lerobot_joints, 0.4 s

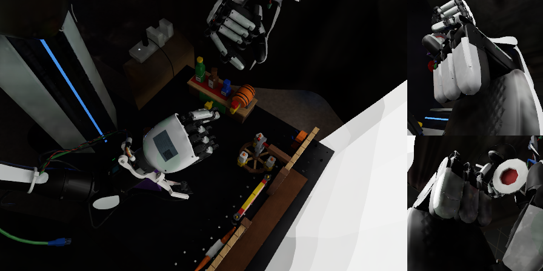R joints -39 -79 80 -13 75 -35, 449 30 166, -25 95 -19, -58 -30 -75, 44, tips 38 106 71, 39 37 77, 24 75 5, 40 72 -8, 55 71 -20. L joints 15 -43 76 80 -76 49, 462 169 238, 54 -38 -75, -28 -92 27, 39, tips 17 -105 82, 17 -39 84, 14 -73 18, 31 -74 7, 48 -74 -3. Camera 628 -214 665, -28 38 -88, 80 59 0
{"right_j1.pos": -38.6, "right_j2.pos": -79.3, "right_j3.pos": 80.4, "right_j4.pos": -12.6, "right_j5.pos": 74.9, "right_j6.pos": -35.3, "right_grip.pos": 47, "right_thumb_x.pos": 37.6, "right_thumb_y.pos": 106.2, "right_thumb_z.pos": 71.2, "right_index_x.pos": 39.4, "right_index_y.pos": 37.2, "right_index_z.pos": 77.1, "right_middle_x.pos": 24.1, "right_middle_y.pos": 74.7, "right_middle_z.pos": 5.4, "right_ring_x.pos": 39.9, "right_ring_y.pos": 72.1, "right_ring_z.pos": -7.8, "right_little_x.pos": 55.2, "right_little_y.pos": 70.5, "right_little_z.pos": -19.6, "left_j1.pos": 15.4, "left_j2.pos": -43.4, "left_j3.pos": 75.6, "left_j4.pos": 79.6, "left_j5.pos": -76.2, "left_j6.pos": 49.0, "left_grip.pos": 41, "left_thumb_x.pos": 16.8, "left_thumb_y.pos": -104.5, "left_thumb_z.pos": 81.8, "left_index_x.pos": 17.2, "left_index_y.pos": -39.4, "left_index_z.pos": 83.7, "left_middle_x.pos": 14.3, "left_middle_y.pos": -73.2, "left_middle_z.pos": 17.8, "left_ring_x.pos": 30.9, "left_ring_y.pos": -73.5, "left_ring_z.pos": 7.4, "left_little_x.pos": 47.8, "left_little_y.pos": -73.6, "left_little_z.pos": -2.8}

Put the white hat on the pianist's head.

{"right_j1.pos": -38.5, "right_j2.pos": -79.3, "right_j3.pos": 80.6, "right_j4.pos": -2.1, "right_j5.pos": 71.3, "right_j6.pos": -26.4, "right_grip.pos": 0, "right_thumb_x.pos": 37.6, "right_thumb_y.pos": 106.8, "right_thumb_z.pos": 71.3, "right_index_x.pos": 39.4, "right_index_y.pos": 36.8, "right_index_z.pos": 77.2, "right_middle_x.pos": 24.1, "right_middle_y.pos": 74.7, "right_middle_z.pos": 5.4, "right_ring_x.pos": 39.9, "right_ring_y.pos": 72.1, "right_ring_z.pos": -7.8, "right_little_x.pos": 55.2, "right_little_y.pos": 70.5, "right_little_z.pos": -19.6, "left_j1.pos": 24.1, "left_j2.pos": -50.7, "left_j3.pos": 75.9, "left_j4.pos": 61.5, "left_j5.pos": -75.4, "left_j6.pos": 48.8, "left_grip.pos": 46, "left_thumb_x.pos": 16.8, "left_thumb_y.pos": -104.5, "left_thumb_z.pos": 81.8, "left_index_x.pos": 17.2, "left_index_y.pos": -39.5, "left_index_z.pos": 83.7, "left_middle_x.pos": 14.2, "left_middle_y.pos": -73.2, "left_middle_z.pos": 17.7, "left_ring_x.pos": 30.9, "left_ring_y.pos": -73.5, "left_ring_z.pos": 7.4, "left_little_x.pos": 47.8, "left_little_y.pos": -73.6, "left_little_z.pos": -2.9}
